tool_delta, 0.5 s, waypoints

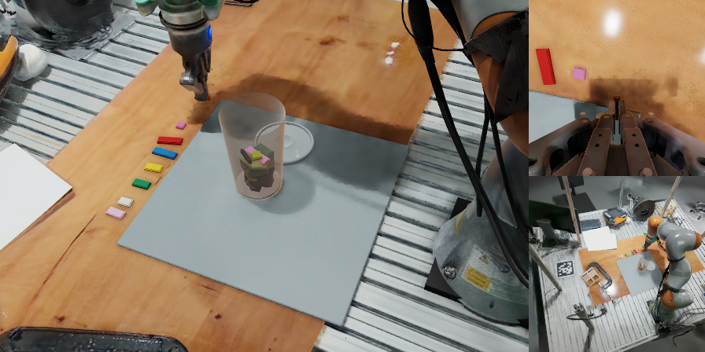R -163 693 849, 1 100 0, 19 0 98, 6. Camera 739, -4 74 67, 100 6 0

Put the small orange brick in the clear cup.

R411393353500501500494
